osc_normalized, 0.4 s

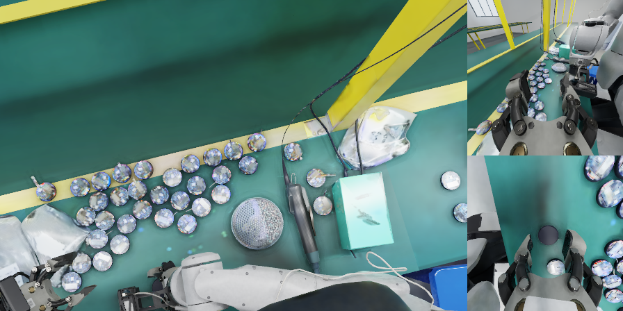R 193 213 29, 1 47 -88, 100 -3 0, 62. L 265 321 216, 34 -94 0, -94 -34 0, 59. Camera 235 35 1176, 18 -5 -98, -24 -97 0

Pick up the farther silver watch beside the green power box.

[0.088, -0.217, 0.249, -0.095, 0.001, -0.012, -0.03, 0.000, 0.000, 0.000, 0.000, 0.000, 0.000, 0.00]
